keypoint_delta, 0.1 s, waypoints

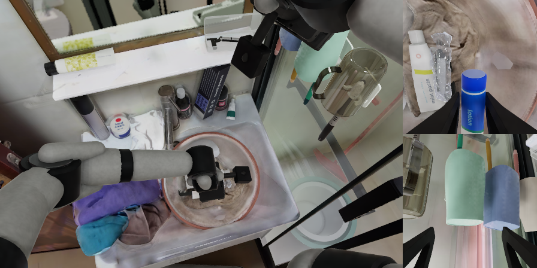R 158 290 351, 53 74 41, -64 4 77, 70. L 28 808 253, 16 99 0, 13 -2 -99, 27. Camera 954, -1 88 48, 100 1 0

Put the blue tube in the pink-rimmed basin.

R504502512507498481513500497 L503543495494501528500500475
